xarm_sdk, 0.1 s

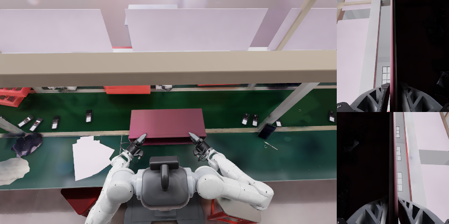R 354 -188 211, 76 65 5, -7 0 100, 10. L 354 127 211, 76 -65 5, 8 2 -100, 10. Camera -135 2 1347, 51 -3 -86, -3 -100 1
right.set_servo_cartesian([353.6, -188.2, 210.9, 87.1, 2.8, 130.2])
right.set_gripper_position(107)
left.set_servo_cartesian([354.2, 126.7, 210.7, -87.2, 3.7, -130.1])
left.set_gripper_position(105)

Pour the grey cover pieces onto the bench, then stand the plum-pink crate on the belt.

right.set_servo_cartesian([349.0, -193.1, 212.6, 82.7, 5.9, 129.3])
right.set_gripper_position(0)
left.set_servo_cartesian([348.3, 121.9, 211.7, -83.1, 5.8, -129.8])
left.set_gripper_position(0)
